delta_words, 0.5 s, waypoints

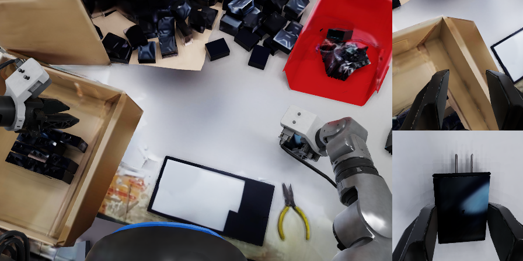R 233 732 223, -22 96 18, 56 -3 83, 42. L -233 573 232, 61 75 26, 64 -28 -72, 36. Camera 753, 0 94 33, 100 0 0

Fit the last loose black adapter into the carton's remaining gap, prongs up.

R right 1 up 2 near 2 tipaway 0 close 42 L right 27 up 22 near 4 tipaway 6 cw 7 tipright 9 close 1
